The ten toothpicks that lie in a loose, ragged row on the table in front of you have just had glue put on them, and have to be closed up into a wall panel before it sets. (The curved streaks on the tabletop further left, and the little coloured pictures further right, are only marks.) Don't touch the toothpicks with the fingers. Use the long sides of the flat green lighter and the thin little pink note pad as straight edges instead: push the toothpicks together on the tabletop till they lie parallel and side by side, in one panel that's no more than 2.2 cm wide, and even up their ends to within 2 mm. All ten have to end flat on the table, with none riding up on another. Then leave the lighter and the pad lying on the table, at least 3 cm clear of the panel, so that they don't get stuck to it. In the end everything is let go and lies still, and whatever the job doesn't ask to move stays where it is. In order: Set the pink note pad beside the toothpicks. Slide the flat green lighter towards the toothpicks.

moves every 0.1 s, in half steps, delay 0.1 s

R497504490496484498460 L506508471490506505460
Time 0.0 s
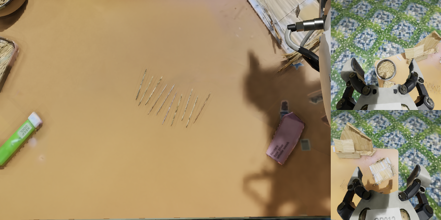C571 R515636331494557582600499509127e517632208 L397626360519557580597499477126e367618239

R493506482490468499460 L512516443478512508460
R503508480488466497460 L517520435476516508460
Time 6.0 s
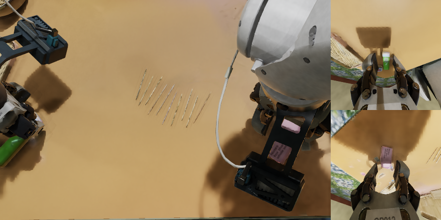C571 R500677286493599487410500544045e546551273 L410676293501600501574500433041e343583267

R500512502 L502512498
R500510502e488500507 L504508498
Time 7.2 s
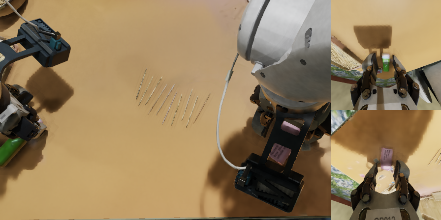C571 R500679286493599487410500544040e545551274 L410678292501600501573500432035e343584267

R500496502502500500479 L500500500500500500479
R502498500500500500487 L500500500500500500489
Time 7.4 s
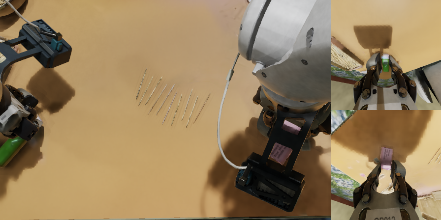C571 R500678286493599487410500544027e545551274 L411678292501600501573500432019e343584267

R502498498500500500487 L500500500500500500489
R500500498500500500487 L500500500500500500489
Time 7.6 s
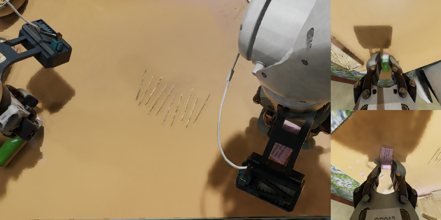C571 R500678286493599488410500544027e545551274 L411678292501600501573500432019e343584267

R498490496 L509488507500498500490
R497482492500504500490 L517476515500496500490
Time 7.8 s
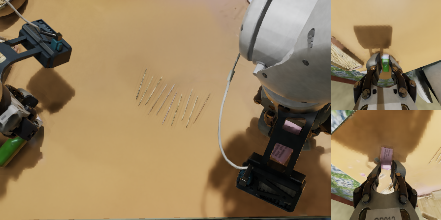C571 R500678286494599488410500544027e545551274 L411678292501600501573500432019e343584267

R497484482498512500490 L538480533502490498490
R494490472498518500490 L553492546502486498490
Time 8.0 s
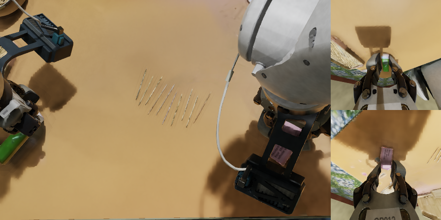C571 R500676285494599488411500546027e546550273 L413676294501600501575500434019e345584268

R492494473500516500490 L547496539500488500490
R490496471500516502490 L545496541500488500490
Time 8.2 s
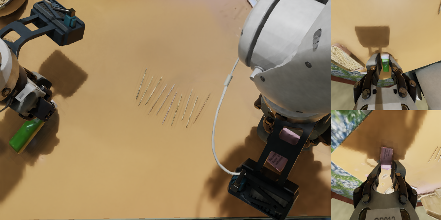C571 R500676283493599488415500552027e548550272 L418675298501600501578500437019e350586271

R490496467500520502490 L551498544502484500490
R492496469498518500490 L549496543502486498490
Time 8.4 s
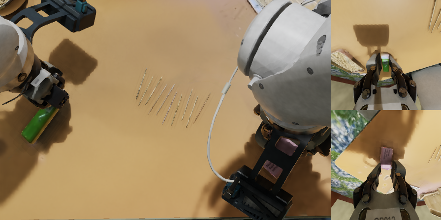C571 R500675280492599489419500558027e550550271 L423675302501600501581500441019e354587273

R490496467498518502490 L549498541502488498490e550496528
R490496467500520502490 L551498546502484500490e558494530
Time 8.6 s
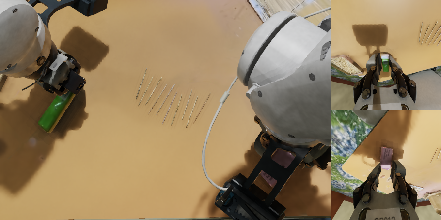C571 R499675277492599490423500564027e551551270 L428675306502600502584499445019e360588276

R491496465498518500490 L547498543502488500490
R494496478498508500490 L543500537500490500490
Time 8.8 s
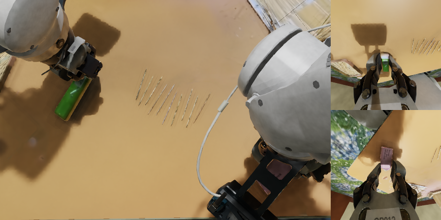C571 R498675274491599491428500569027e553552268 L433675311502600502586500449019e365587278

R495498492 L540498533500488500490
L538498527502490498490
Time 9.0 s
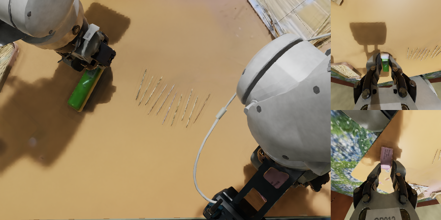C571 R498675273490599490429500571027e553552268 L437675314501600503588500452019e370588280

L530498522502492498490
L517498513
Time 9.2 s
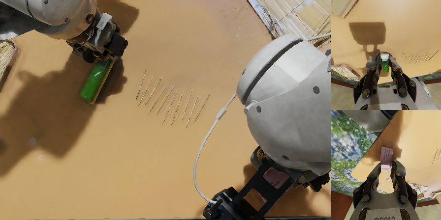C571 R498675273490599490429500571027e553552268 L441675316502600503589500455019e374588280

L516500505
L518504501e519494507
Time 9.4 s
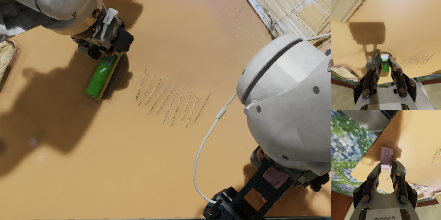C571 R498675273490599490429500571027e553552268 L442675317502600503590500456019e376588281

L520504497e519492507
L512504499500498502490
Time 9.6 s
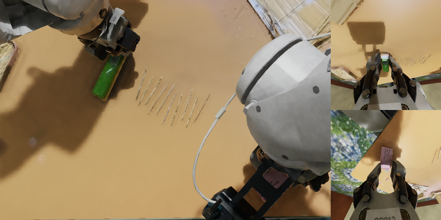C571 R498675273490599490429500571027e553552268 L444676317503600503590499457019e377588281

L512504499
L514504499
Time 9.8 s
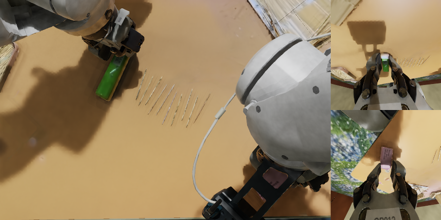C571 R498675273490599490429500571027e553552268 L445676317502600503590500457019e379588281

L514504497
L510502497
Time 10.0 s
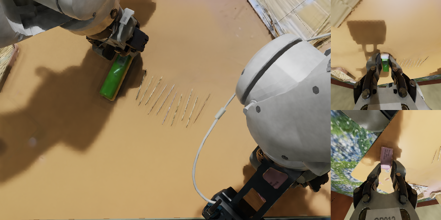C571 R498675273490599490429500571027e553552268 L447676317502600503590500457019e380588282

L504502496
hold
